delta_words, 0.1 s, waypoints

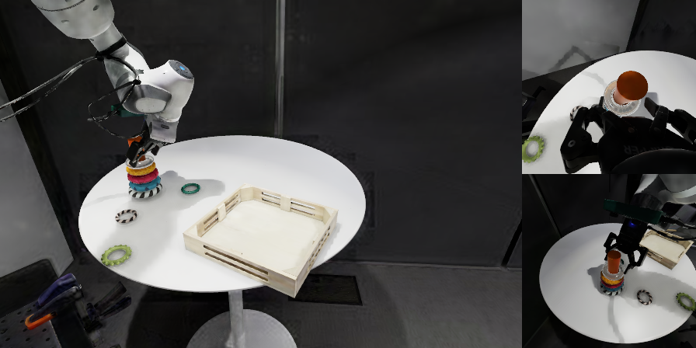R -370 410 858, -52 82 23, 42 0 91, 88. Camera 528, 0 48 88, 100 1 0

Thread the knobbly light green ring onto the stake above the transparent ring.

R right 18 up 19 near 35 tipnear 1 ccw 5 tipright 3
